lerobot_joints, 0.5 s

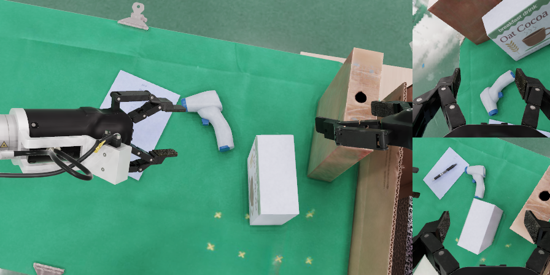R joints 111 -42 -56 58 -83 -88 72, 524 -210 344, 33 51 -80, 52 -80 -29, 95. L joints -61 51 29 -80 86 60 13, 485 25 245, 37 -75 -54, -80 3 -60, 72. Camera 283 -66 895, 29 6 -95, 21 -98 0
{"right_j1.pos": 110.6, "right_j2.pos": -42.0, "right_j3.pos": -56.1, "right_j4.pos": 58.2, "right_j5.pos": -82.6, "right_j6.pos": -88.2, "right_j7.pos": 71.5, "right_grip.pos": 96, "left_j1.pos": -60.7, "left_j2.pos": 51.0, "left_j3.pos": 29.4, "left_j4.pos": -80.1, "left_j5.pos": 86.0, "left_j6.pos": 60.3, "left_j7.pos": 12.7, "left_grip.pos": 73}

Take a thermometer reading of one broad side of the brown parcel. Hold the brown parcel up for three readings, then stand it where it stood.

{"right_j1.pos": 119.8, "right_j2.pos": -65.4, "right_j3.pos": -79.2, "right_j4.pos": 46.1, "right_j5.pos": -102.6, "right_j6.pos": -84.6, "right_j7.pos": 109.4, "right_grip.pos": 95, "left_j1.pos": -62.3, "left_j2.pos": 66.9, "left_j3.pos": 46.0, "left_j4.pos": -78.5, "left_j5.pos": 127.5, "left_j6.pos": 48.9, "left_j7.pos": 14.0, "left_grip.pos": 58}
